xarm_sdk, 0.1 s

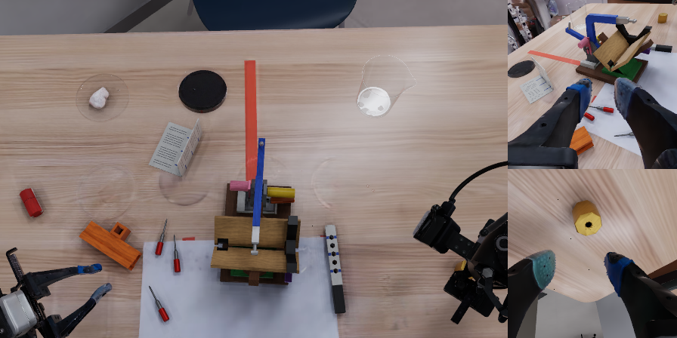R 224 -317 77, 5 -25 -97, 78 -60 19, 42. L 221 190 152, 48 -87 -11, -88 -46 -14, 19. Camera 125 2 814, 33 -1 -94, -3 -100 0
right.set_servo_cartesian([224.1, -317.1, 77.0, 168.9, 9.4, 50.8])
right.set_gripper_position(378)
left.set_servo_cartesian([221.0, 190.3, 152.4, -126.5, -79.7, -115.4])
left.set_gripper_position(174)

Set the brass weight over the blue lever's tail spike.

right.set_servo_cartesian([228.4, -322.7, 78.3, 170.6, 6.9, 41.4])
right.set_gripper_position(387)
left.set_servo_cartesian([220.9, 190.4, 152.1, -127.1, -79.6, -114.8])
